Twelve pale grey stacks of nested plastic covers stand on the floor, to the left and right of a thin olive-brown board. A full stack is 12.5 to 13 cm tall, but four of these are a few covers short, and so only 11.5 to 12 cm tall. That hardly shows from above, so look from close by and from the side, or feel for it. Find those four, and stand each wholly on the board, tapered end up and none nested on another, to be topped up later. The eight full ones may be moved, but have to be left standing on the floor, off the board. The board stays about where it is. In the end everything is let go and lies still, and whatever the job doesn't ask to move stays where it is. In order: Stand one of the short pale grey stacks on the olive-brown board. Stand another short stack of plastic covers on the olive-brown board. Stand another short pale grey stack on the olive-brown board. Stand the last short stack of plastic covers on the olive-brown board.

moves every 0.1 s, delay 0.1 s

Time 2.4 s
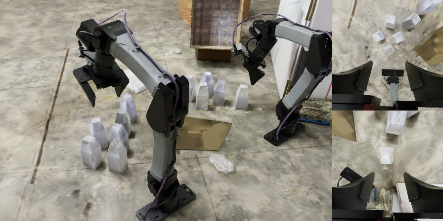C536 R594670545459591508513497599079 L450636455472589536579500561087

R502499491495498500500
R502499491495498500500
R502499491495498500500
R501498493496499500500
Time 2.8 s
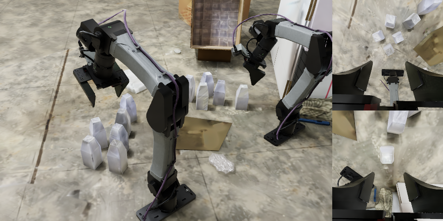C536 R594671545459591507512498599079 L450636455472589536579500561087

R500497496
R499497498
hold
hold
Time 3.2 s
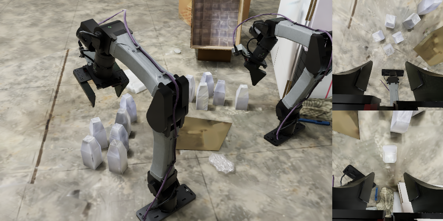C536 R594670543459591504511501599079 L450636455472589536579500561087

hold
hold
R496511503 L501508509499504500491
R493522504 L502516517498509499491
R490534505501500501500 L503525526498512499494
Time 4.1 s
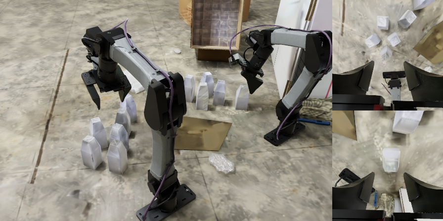C536 R592682543460591501510504599079 L452646464480591535587500550079

R485535509504502502500 L502529537500517500500
R488529508504503501500 L502529537500517500500
R490525507503503501500 L503528537500517500500
R493517505503503500460 L503526534500517500500
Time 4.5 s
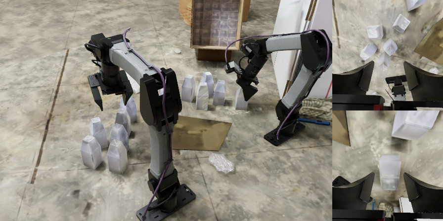C536 R589692544458591501509503600079 L452656474485592535593501536079

R496512504502503500460 L503524531500517499500
R498509502502502499460 L503520525500517499500
R499509500502502499460 L504518522499518498500
R500508499501502499460 L505515519499518498500
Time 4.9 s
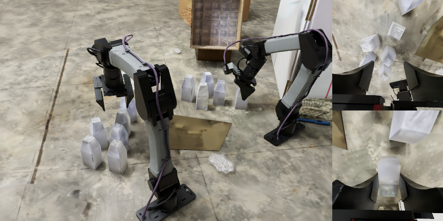C536 R588693545457590503510502599049 L453663482491593535597501523079

R500509499501502498460 L505512517499519498500
R500508499 L504507516500519499500
R500508499 L504503515501519499500
R500503498 L504500514501519499500
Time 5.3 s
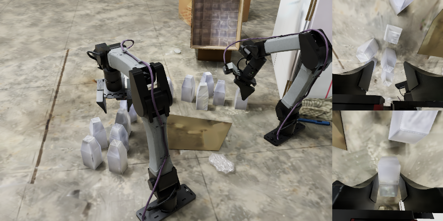C536 R587693545457590504511502599049 L453669485497595532600500508079

R500498498 L505501513500519498500
R500495497 L506501511499517498500
R501491497 L507502508499515497500
R501489499 L508503506499511497500
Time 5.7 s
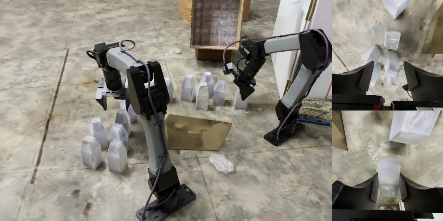C536 R587693545458591503511502599049 L452670490501594533600501494079

R501486499 L508503505499508497500
R501484501 L508501504499506497500
R500484501 L508499503499505497500
R501484500 L507498502500504497500
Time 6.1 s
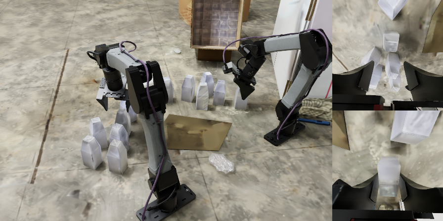C536 R587692545458591502511502599049 L453672491503595532599501488079

R501484499 L506497501500503498500
R501483499503501500490 L506497501500503497500
R501483500503501500490 L506497501500503497500
R501486500503501500490 L506497501500503498500
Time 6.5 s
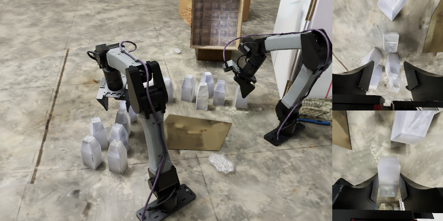C536 R587689544458591502511502599049 L453671491504594533599500487079

R501489500 L505499500
R501491500 L504501499
R501491501
R501491501
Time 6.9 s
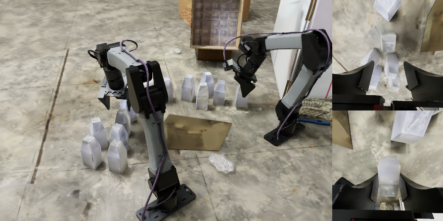C536 R587688544458591502511502599049 L455671491506594532599499485079

R500492501
R500495501
R501498501
hold
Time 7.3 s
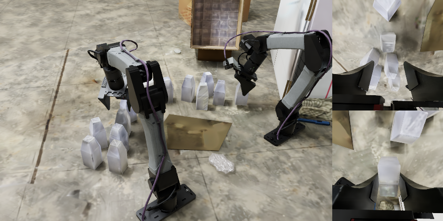C536 R587686544458590505511500599049 L455671491507594532599498485079

hold
hold
hold
R496495492 L499511503
R492490483 L499522507
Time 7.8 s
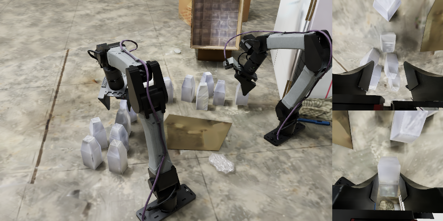C536 R587686544458591505512500599049 L455671491507594532599498485079

R487489471 L501536509
R486491465 L501547511
R486497461 L501550514
R487504459497504498490 L499547516
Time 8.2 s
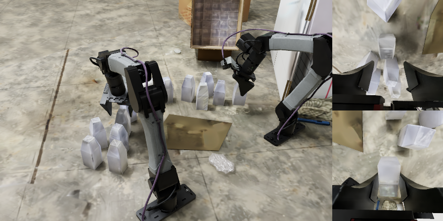C536 R581681536456590506508497600049 L456680493508595530599497483079

R487510458496505497490 L498541516502498502500
R487512460496506496490 L497538514502497502500
R484511463497507496490 L497531512502497502500
R480509467499507498490 L498527508502497501500
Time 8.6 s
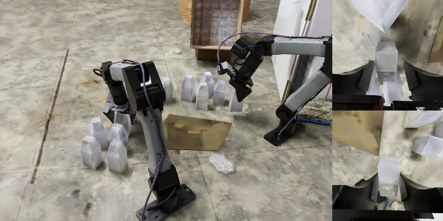C536 R575680522457590503505500600049 L456692496509595530598497482079

R475508471500507499490 L498519505501497501460
R470508475501508500490 L499513503501497501460
R465507477501508500490 L499509501500497501460
R460504479501507501490 L500508500500497501460
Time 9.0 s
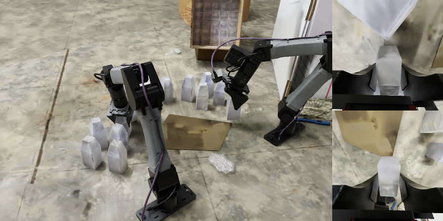C536 R570682509461592501505501600049 L456696498508595531598497482049

R455499480502507503490 L500508500500497501460
R454499480502506504490 L500508500500497501460
R455500479502506504490 L500508499
R456501478502505504490 L500508499
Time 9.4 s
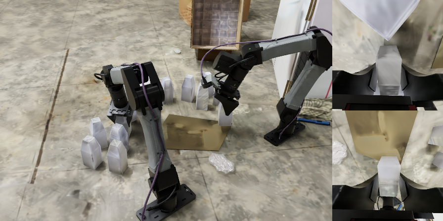C536 R559682500462593502507501600049 L456696498508595531599498483049

R456502478501505503490 L501502499
R456503477501504503490 L502495498
R459506479501504503490 L502491498
R463508481502504503490 L503487497
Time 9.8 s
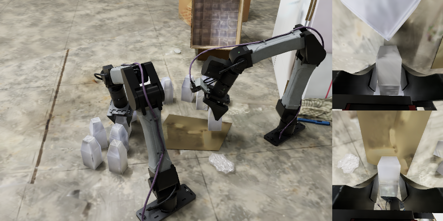C536 R547681492462592503508501600049 L456696498508595531599498484049

R468511485502504503490 L503484498
R472513488502503503490 L502480498
R477516492501503503490 L501478498
R479517494501502502490 L500477498
